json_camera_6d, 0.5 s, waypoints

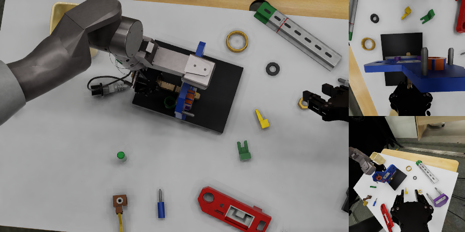R 252 -39 942, -50 -36 79, 86 -30 42, 37. L -34 -67 1083, 24 28 93, -33 93 -19, 12. Camera 1087, 0 -20 -98
{"right": {"position": [0.252, -0.039, 0.942], "rotation": [-0.087, -0.886, -0.456, 0.859, -0.299, 0.416], "gripper": 0.037}, "left": {"position": [-0.034, -0.067, 1.083], "rotation": [0.916, 0.258, -0.309, -0.325, 0.926, -0.192], "gripper": 0.012}}

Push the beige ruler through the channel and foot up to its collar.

{"right": {"position": [0.252, -0.039, 0.942], "rotation": [-0.088, -0.885, -0.456, 0.860, -0.299, 0.414], "gripper": 0.038}, "left": {"position": [-0.024, -0.062, 1.083], "rotation": [0.914, 0.251, -0.319, -0.321, 0.927, -0.191], "gripper": 0.000}}
